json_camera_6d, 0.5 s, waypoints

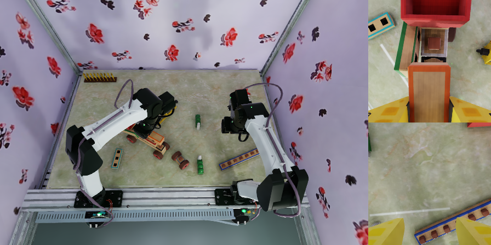R 210 30 848, 0 26 97, 100 3 -1, 48. L -168 34 827, -29 37 88, 49 -74 47, 31. Camera 912, 2 -48 -88
{"right": {"position": [0.210, 0.030, 0.848], "rotation": [0.032, -0.966, 0.256, 1.000, 0.030, -0.009], "gripper": 0.048}, "left": {"position": [-0.168, 0.034, 0.827], "rotation": [-0.823, -0.567, -0.033, 0.488, -0.736, 0.469], "gripper": 0.031}}

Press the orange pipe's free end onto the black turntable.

{"right": {"position": [0.210, 0.031, 0.848], "rotation": [0.031, -0.966, 0.257, 1.000, 0.030, -0.009], "gripper": 0.048}, "left": {"position": [-0.165, 0.041, 0.846], "rotation": [-0.806, -0.591, -0.027, 0.501, -0.707, 0.499], "gripper": 0.000}}
